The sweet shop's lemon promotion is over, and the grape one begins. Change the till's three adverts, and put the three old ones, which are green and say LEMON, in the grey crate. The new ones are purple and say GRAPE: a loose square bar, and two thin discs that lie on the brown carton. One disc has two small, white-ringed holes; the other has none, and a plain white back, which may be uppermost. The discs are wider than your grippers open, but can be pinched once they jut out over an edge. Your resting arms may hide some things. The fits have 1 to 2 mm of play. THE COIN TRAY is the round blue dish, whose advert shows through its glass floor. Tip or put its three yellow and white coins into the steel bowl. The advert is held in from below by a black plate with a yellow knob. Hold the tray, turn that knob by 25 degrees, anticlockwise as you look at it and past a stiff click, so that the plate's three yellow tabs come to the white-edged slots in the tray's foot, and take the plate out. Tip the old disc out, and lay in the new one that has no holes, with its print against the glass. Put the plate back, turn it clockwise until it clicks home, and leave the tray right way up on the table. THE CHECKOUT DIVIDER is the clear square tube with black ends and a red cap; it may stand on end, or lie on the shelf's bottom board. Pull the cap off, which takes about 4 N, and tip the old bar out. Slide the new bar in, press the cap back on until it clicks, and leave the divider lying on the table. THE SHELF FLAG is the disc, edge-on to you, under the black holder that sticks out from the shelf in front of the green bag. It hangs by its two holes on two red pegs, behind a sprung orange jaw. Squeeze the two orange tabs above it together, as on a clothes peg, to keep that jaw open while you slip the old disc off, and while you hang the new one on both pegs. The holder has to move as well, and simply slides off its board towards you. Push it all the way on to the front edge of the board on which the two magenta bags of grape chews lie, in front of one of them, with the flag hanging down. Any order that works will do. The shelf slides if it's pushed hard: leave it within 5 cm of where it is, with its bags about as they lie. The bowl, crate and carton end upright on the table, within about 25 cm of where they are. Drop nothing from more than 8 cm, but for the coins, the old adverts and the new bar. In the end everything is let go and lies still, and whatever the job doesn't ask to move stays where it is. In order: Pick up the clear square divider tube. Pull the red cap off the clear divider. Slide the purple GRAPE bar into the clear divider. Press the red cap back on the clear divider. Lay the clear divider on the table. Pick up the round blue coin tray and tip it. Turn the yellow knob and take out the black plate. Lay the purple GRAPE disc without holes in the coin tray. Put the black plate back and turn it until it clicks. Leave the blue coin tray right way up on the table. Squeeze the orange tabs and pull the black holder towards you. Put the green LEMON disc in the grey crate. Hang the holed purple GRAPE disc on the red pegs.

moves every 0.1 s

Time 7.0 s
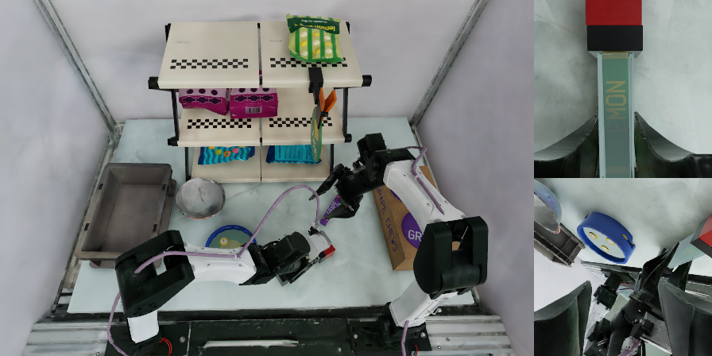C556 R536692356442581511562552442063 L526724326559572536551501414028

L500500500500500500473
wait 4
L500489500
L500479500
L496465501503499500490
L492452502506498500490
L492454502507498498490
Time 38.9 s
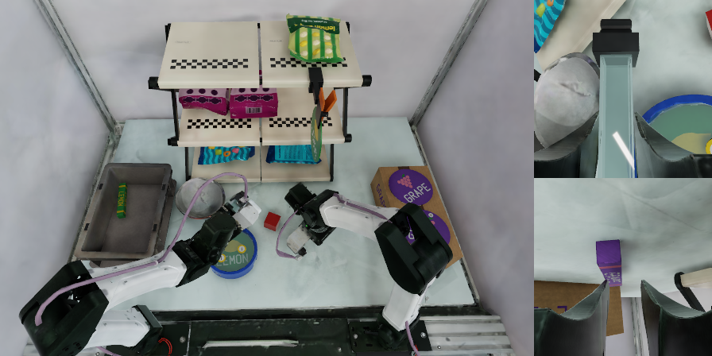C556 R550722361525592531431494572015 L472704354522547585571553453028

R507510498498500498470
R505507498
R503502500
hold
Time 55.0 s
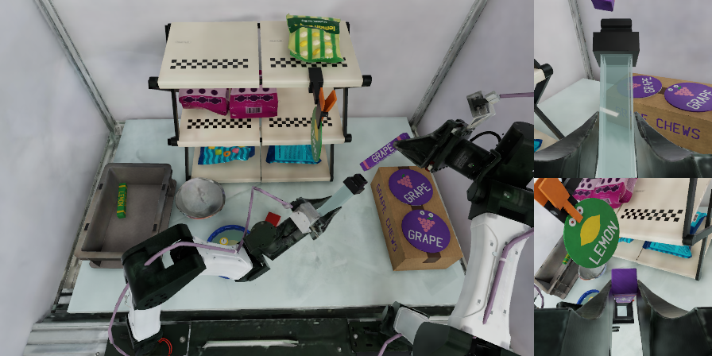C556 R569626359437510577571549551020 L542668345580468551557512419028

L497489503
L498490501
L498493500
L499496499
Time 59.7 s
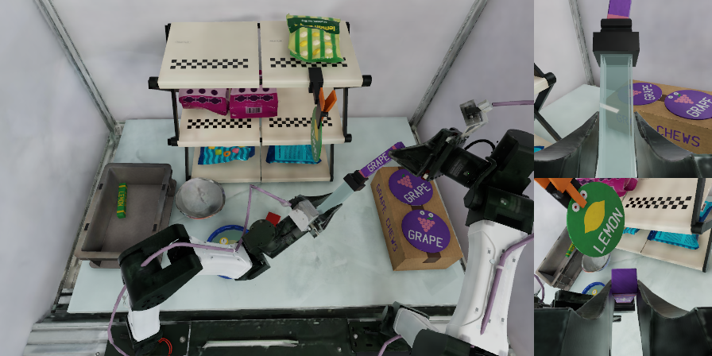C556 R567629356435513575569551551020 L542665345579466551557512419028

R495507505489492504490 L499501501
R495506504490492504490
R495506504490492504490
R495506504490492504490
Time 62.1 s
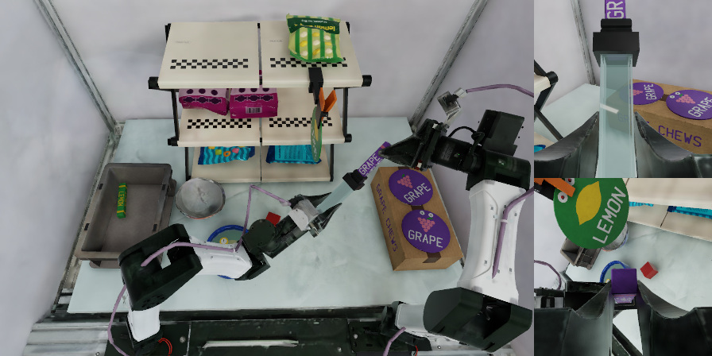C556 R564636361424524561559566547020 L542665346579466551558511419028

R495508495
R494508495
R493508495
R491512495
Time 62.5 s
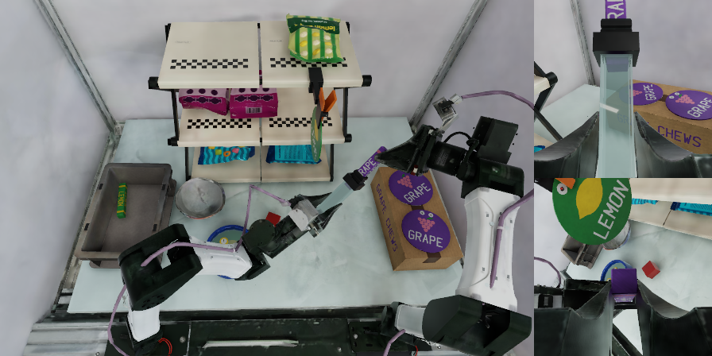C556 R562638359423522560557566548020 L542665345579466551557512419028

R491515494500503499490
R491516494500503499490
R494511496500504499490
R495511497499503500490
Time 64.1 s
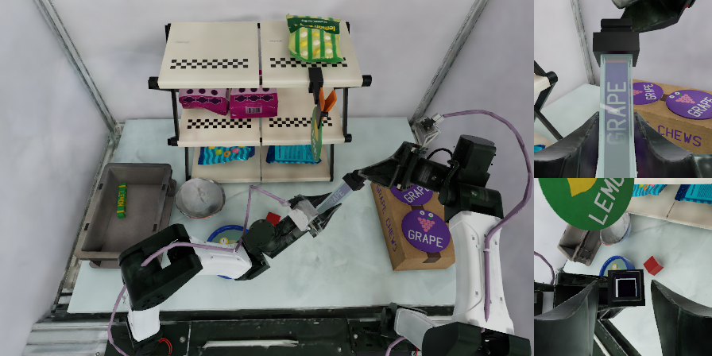C556 R556646355424522561558566548049 L542665345579466551557511419028

R502501503
R502501504
R502501503
R501501501
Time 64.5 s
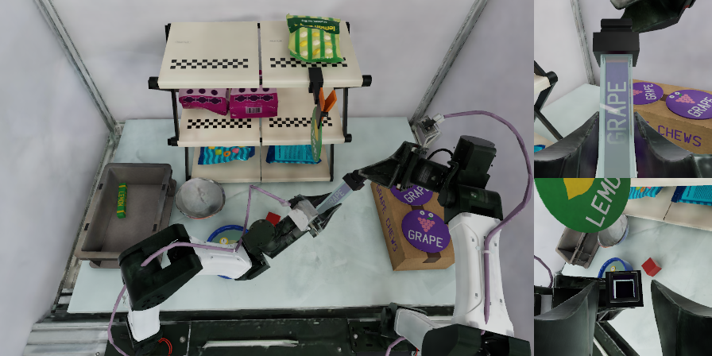C556 R556646356425523562559566547049 L542665345579466551557511419028

hold
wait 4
R511492496
R523483491500500499500
R525479488
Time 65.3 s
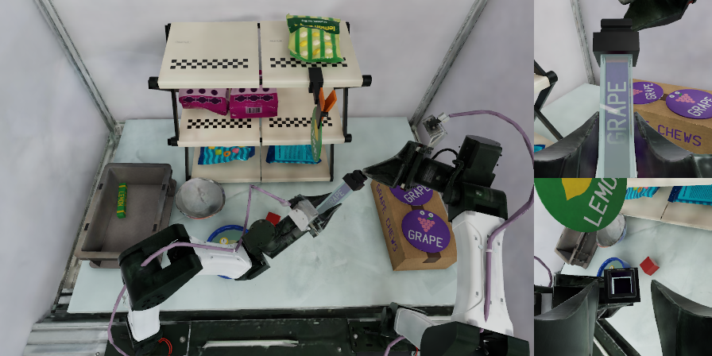C556 R560644356427523564561565546049 L542665345579466551557512419028

R503484487499498494514
R473498484496496490514
R462505484494495489510
R476502488496499490500 L502513493498504503490
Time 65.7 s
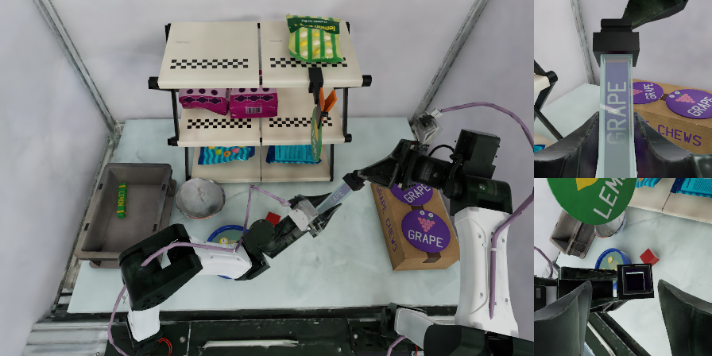C556 R554643352425530559563561548062 L542665345579466551557512419028

R496497494499503494500 L504527486496508505490
R505495498500505497500 L506539480493511508490
R504495498500503498500 L507535481494510507490
R488498494500502494500 L509539479493511508490
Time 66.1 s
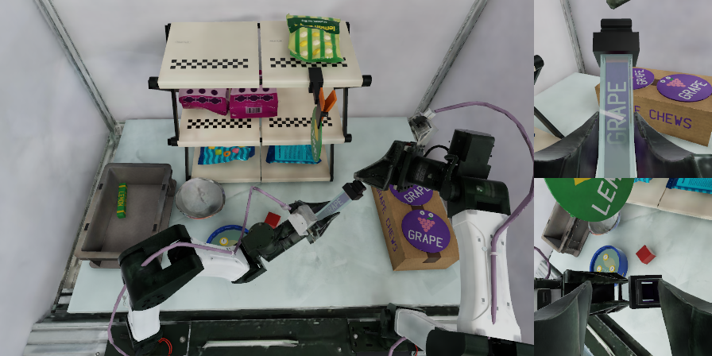C556 R554644352428534561567559546062 L542672343583472548552511416028

R473500491500502489500 L510544477492513508490
R460502488500501486500 L511553473491515510490
R472501492501503489500 L509545477492512509490
R479503497502507489500 L509543476492512509490
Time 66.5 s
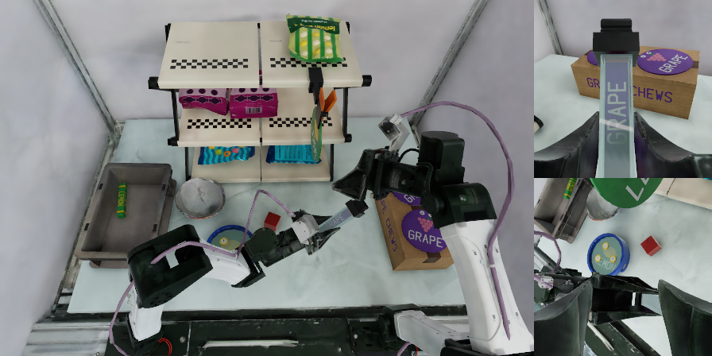C556 R541646347430542557571550550062 L544683338589482541543509410028

R479504500503509488500 L508541475492513508490
R468506497505508487500 L509547472491514508490
R476502499505507491500 L507543477492512508490
R480502506506510492500 L506544475492512508490
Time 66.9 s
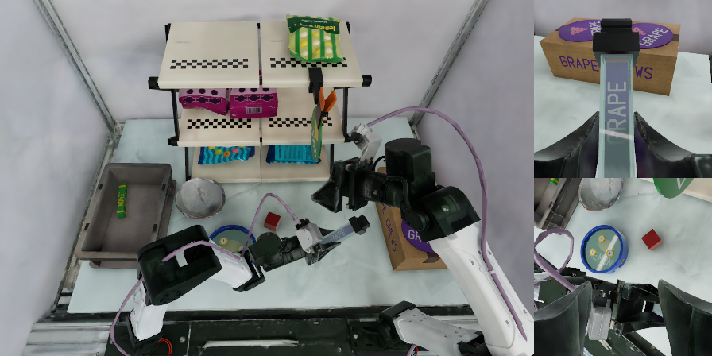C556 R531648342434549557575540552062 L546694332594491533534506406028

R478504510506511493500 L506541474492513508490
R466506508507509493500 L507545471491514508490
R472506509505507495500 L506539475492512507490
R475511515503510496500 L503527482494508505490
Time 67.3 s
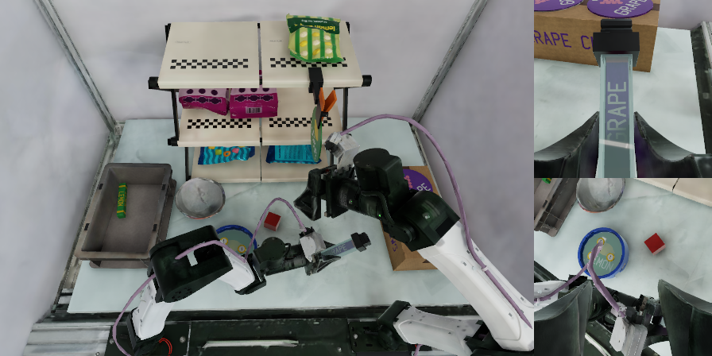C556 R521650340439551561579532553062 L548704327597500524524501403028

R474514517502511496500 L501512488496505502490
R464517515501510496500 L501505492498503500490
R458521512499509497500 L501504493498503500490
R461523516497511498500 L500504494498503500490
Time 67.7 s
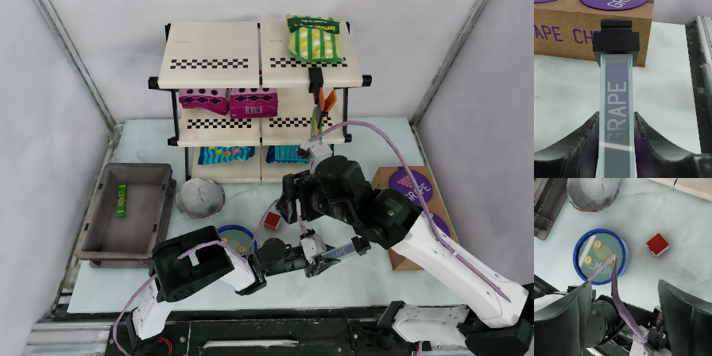C556 R512656340444555562582527550062 L548705326597501523523500403028

R463520517497513500500 L500504494
R475508515499511502500 L500504496
R475508515499512503500 L500504497
R476509516498513503500 L500502499
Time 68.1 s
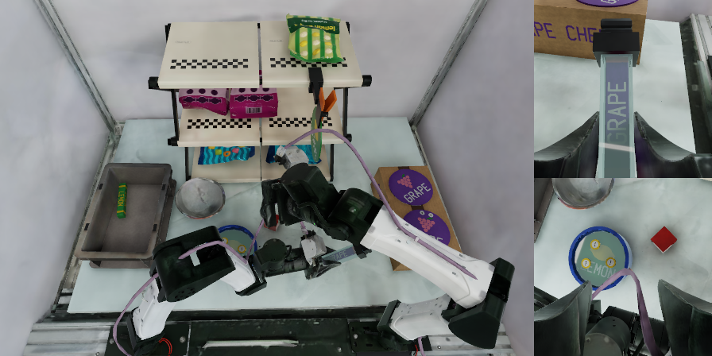C556 R503666342453563562588525541062 L548706324598502520520498402028

R472514516496513503500
R472525516493514501500 L500497501
R477531516492516500500 L500497501
R481528515492516500500 L500498501
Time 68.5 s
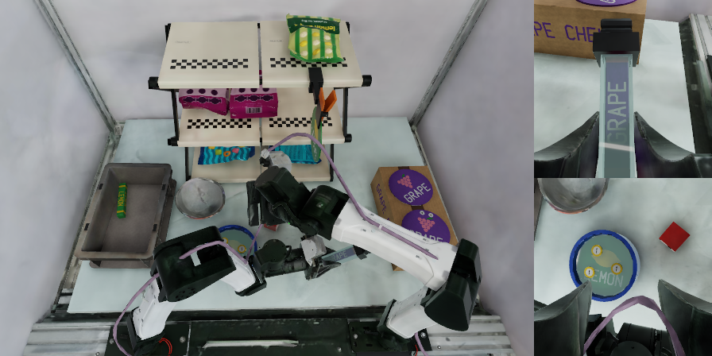C556 R496675344460568561592526531062 L548706324598502520520498402028

R487531515491517498500
R492534514490518497500
R497530511491516496500
R504535510490518494500
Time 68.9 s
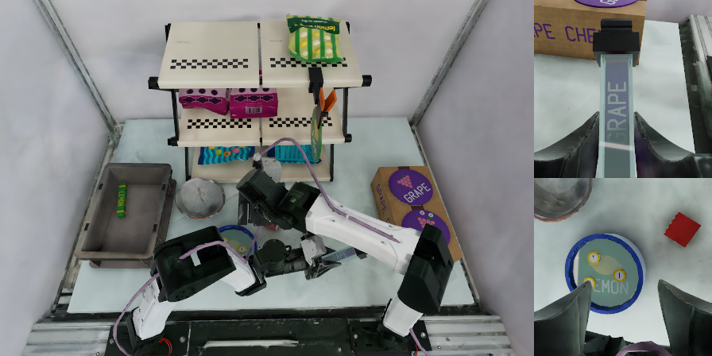C556 R491686347470576558595525516062 L548706324598501520520498402028

R509537511489519493500
R510528511491517494500
R515533511490518492500
R520534512489520491500
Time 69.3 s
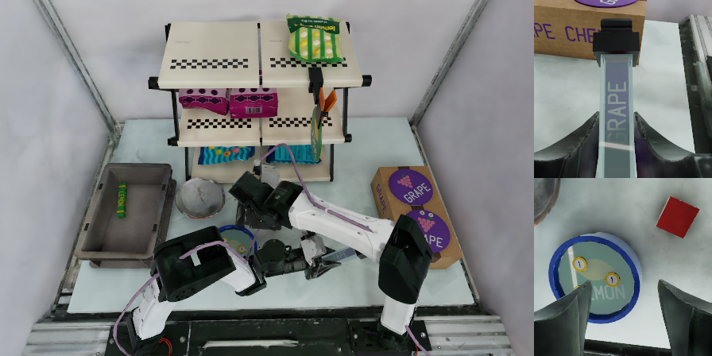C556 R492698349484584552598520499062 L548706324598501520520498402028

R518525511492517492500
R520528509492517491500
R521526506492516491500
R521523507493516491500
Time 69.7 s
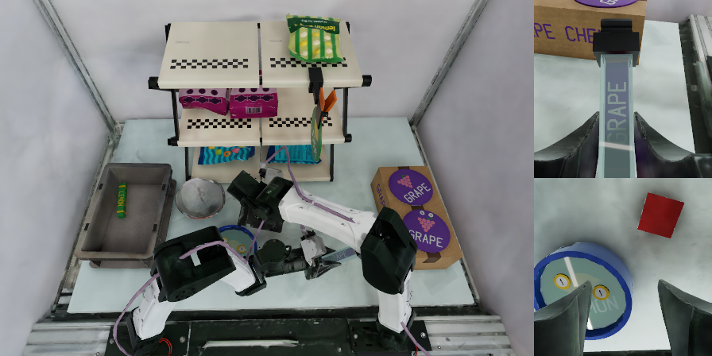C556 R495706350495589545598513484062 L548706324598501520520498402028

R518518507495513492500
R519516506495511492500
R517512505496510493500
R517511505496510493500
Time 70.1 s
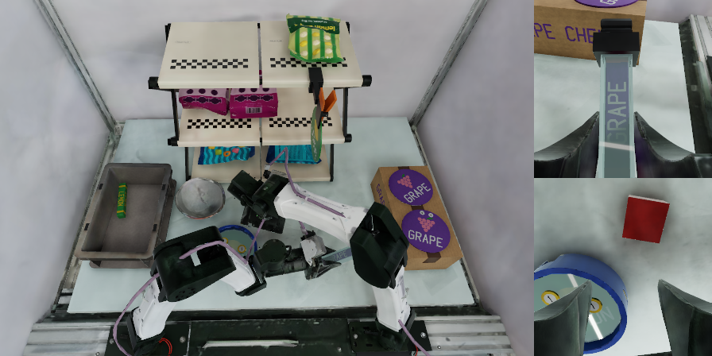C556 R498710351503591541597508476062 L548706324598501520520498402028

R517512505496509493500
R517512504496508493500
R516511503496508493500
R515510503497508493500
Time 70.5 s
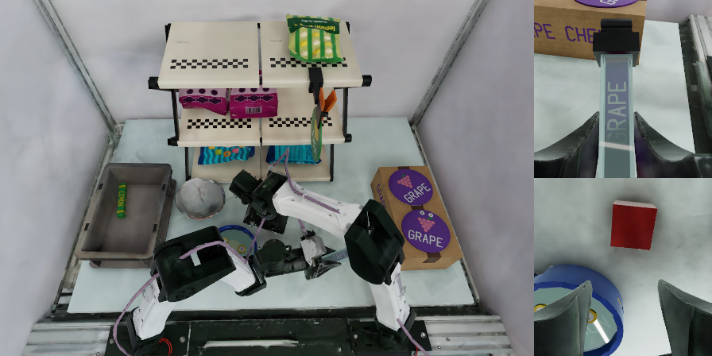C556 R500713352508593537595504470062 L548706324598501520520498402028

R514509503497507493500
R513507502497506494500
R512505503498505495500
R511503503499504495500
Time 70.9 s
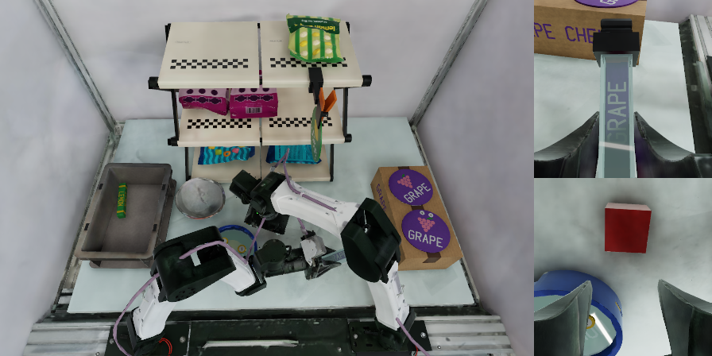C556 R501715352510593535594502467062 L548706324598501520520498402028

R510502502499503495500
R509502502499503495500
R509502502499503495500
R509503502500502496500
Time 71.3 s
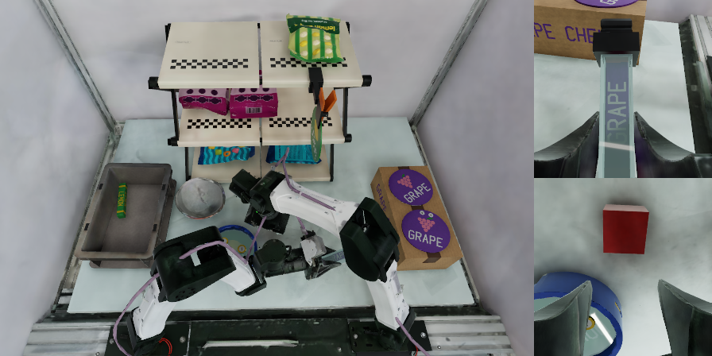C556 R502715352512593534594500466062 L548706324598501520520498402028

R508502501500502497500
R506501501
R503501500
hold
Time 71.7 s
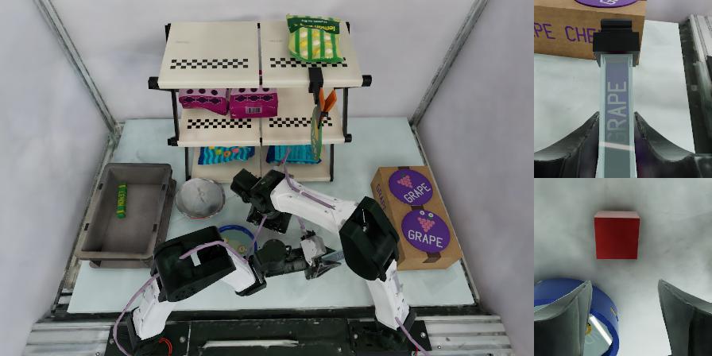C556 R504715353515593534593499464062 L548706324598501520520498402028

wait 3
R501509507500501500500
R501515513500503500500
R502519517500504500500
R500520517501504501500
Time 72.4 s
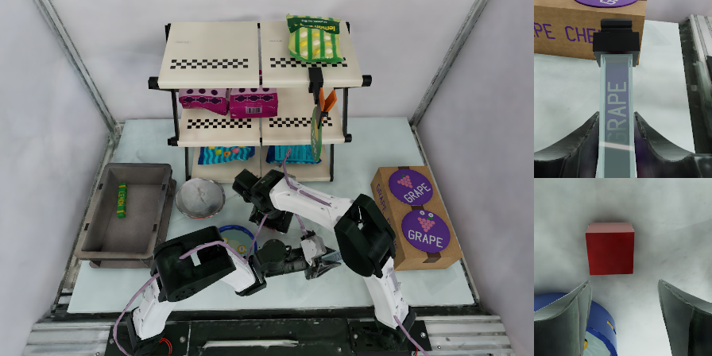C556 R506720355518593532592495462062 L548706324598501520520498402028

R496514516502502502500
R493509514503501503500
R494506512503501503500
R494506511503500503500
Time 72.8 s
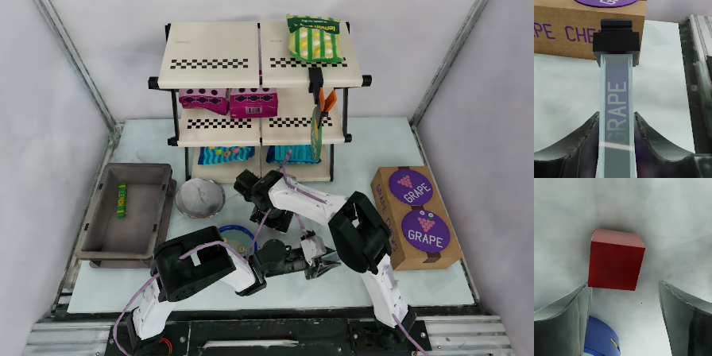C556 R506723357519593532592495460062 L548706324598501520520498402028

R495506511503500503500
R496508510502500503500
R497510508
R498510506
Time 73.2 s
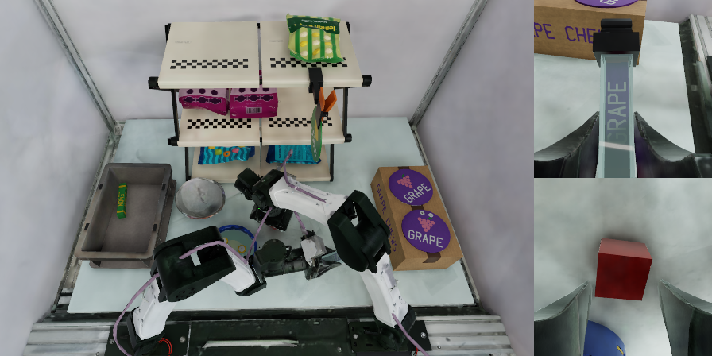C556 R505725360518593533591497459062 L548706324598501520520498402028

R498508504
R498506502
R498506501
R499506501
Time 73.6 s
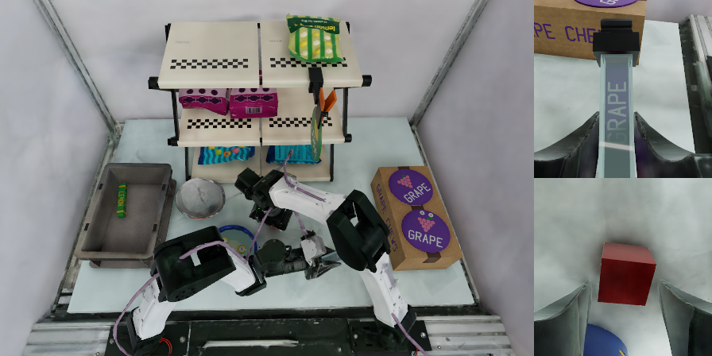C556 R505725360517593533591498459062 L548706324598501520520498402028

R499505500500498500460
R499503500500498500460
R499501500500499500460
R500501500500499500460
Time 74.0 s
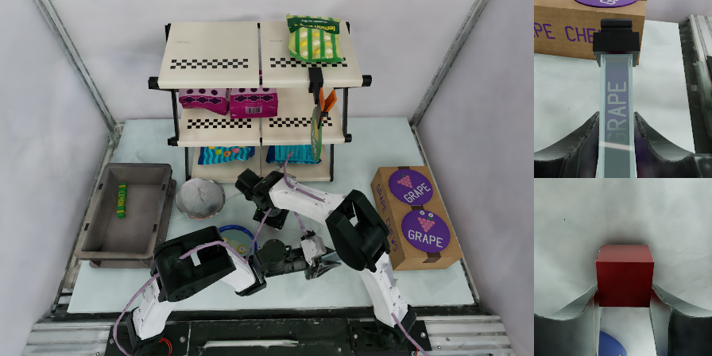C556 R505726360517593534591498459040 L548706324598501520520498402028

R499500500500499500460
R499501499500499500460
R500500499
hold
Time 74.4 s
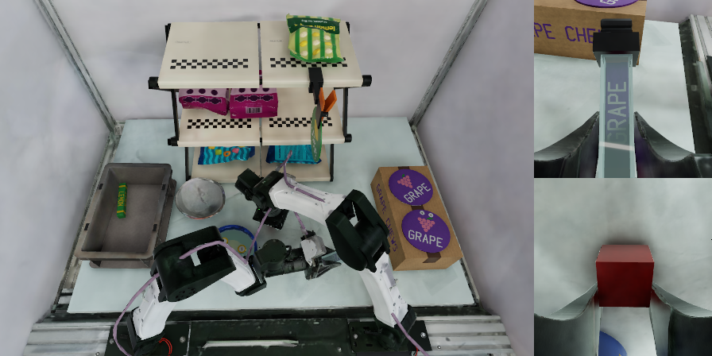C556 R505726361517593534592498460040 L548706324598501520520498402028

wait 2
R499485499
R498470499
R498457499501499501490
R489445498507495503490
R483440496512491504490
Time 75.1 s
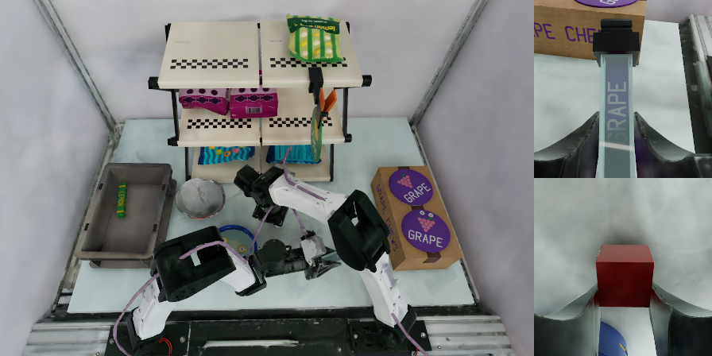C556 R505722361517593534592498461040 L548706324598501520520498402028

R484444495512491504490
R478438494516488506490
R477437495518487506490
R482445498517489506490
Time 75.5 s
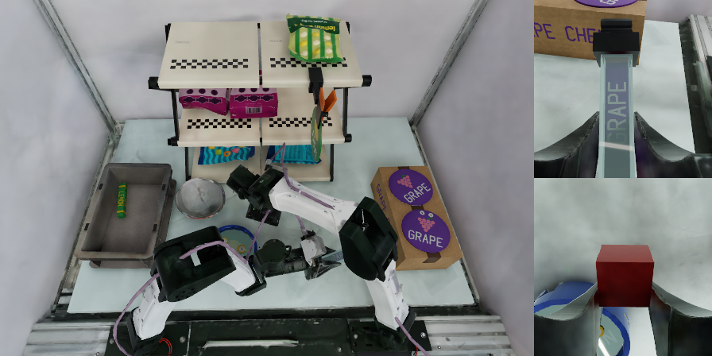C556 R499711357509589544596504472040 L548706324598501520520498402028

R483443497518488507490
R484441495519488507490
R485442496519489507490
R485435494520489509490
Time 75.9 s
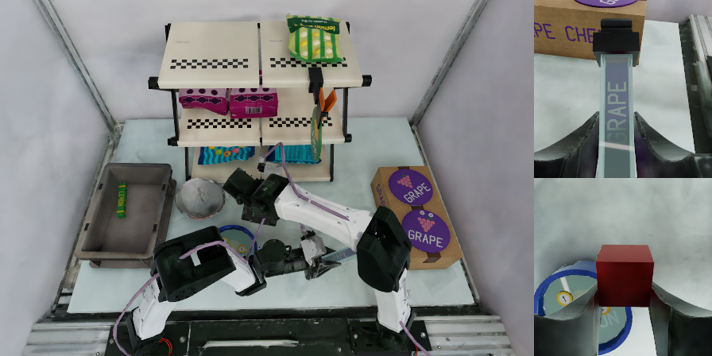C556 R495701354499584555598511485040 L548706324598501520520498402028

R487432493520489510490
R491434492519490510490
R495431492518491511490
R499431490517491511490
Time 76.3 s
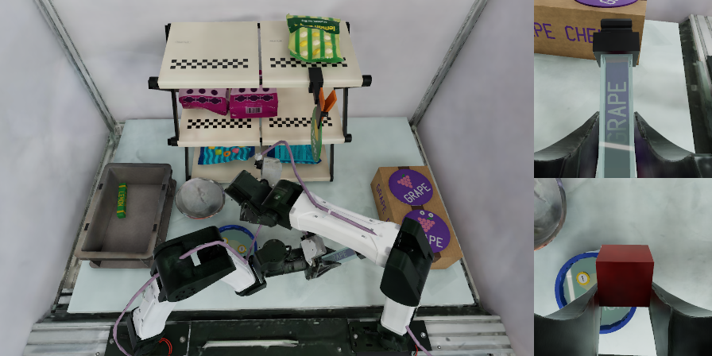C556 R493688351487576564598518498040 L548706324598501520520498402028

R502431489517492511490
R501444492514494509490
R506446493512495510490
R511447493511495510490
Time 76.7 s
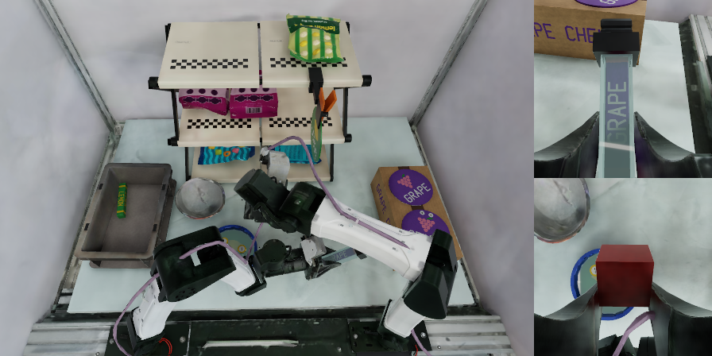C556 R495676348479569569597524506040 L548706324598501520520498402028

R518444490511495510490
R525440490509496512490
R530441490507497514490
R533448490504497513490
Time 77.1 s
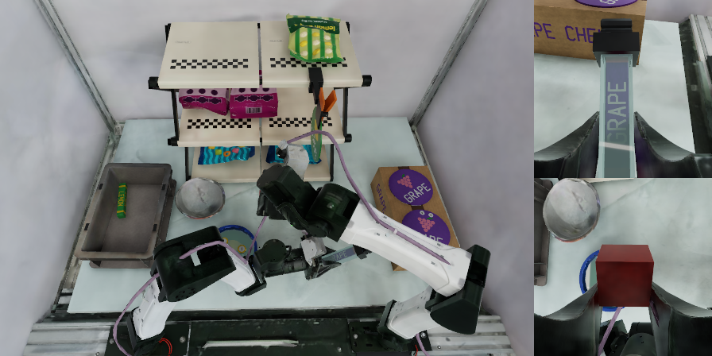C556 R502663346471562573594532511040 L548706324598501520520498402028

R540463491498499511490
R542473490494499509490
R544481489490500509490
R545488488486501509490
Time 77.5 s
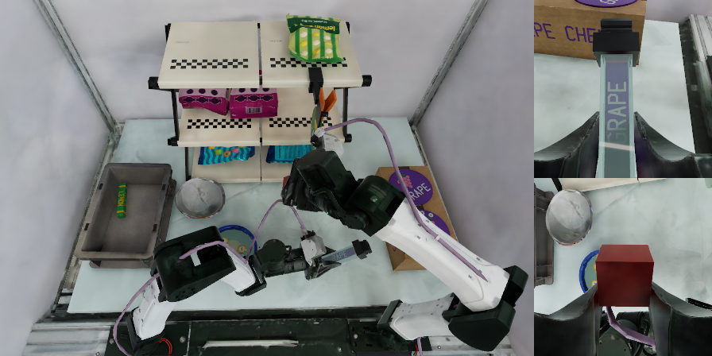C556 R516657347470564571592539504040 L548706324598501520520498402028

R545491486484501510490
R533492485486500510490
R526495484484499511490
R520497483482499512490
